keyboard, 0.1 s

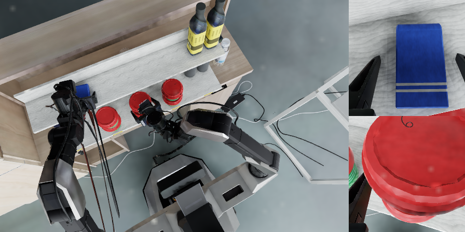R -140 923 321, -60 38 70, 76 0 65, 92. L -347 794 314, -18 64 75, 97 -1 24, 87. Camera 1117, 0 96 29, 100 0 0

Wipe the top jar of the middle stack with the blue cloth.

R> x34 L> x42
